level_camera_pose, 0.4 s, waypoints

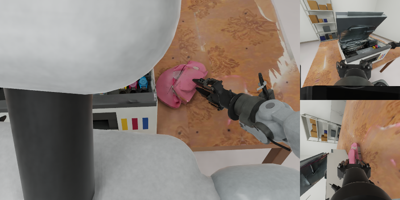R 143 949 639, -54 48 69, 37 87 -32, 34. L -395 795 455, 31 56 77, 93 -2 -36, 89. Camera 1028, 0 85 52, 100 0 0
R536737410446548569537587468034 L401699364531556577593498464089

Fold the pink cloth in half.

R534740411445548569536587468035
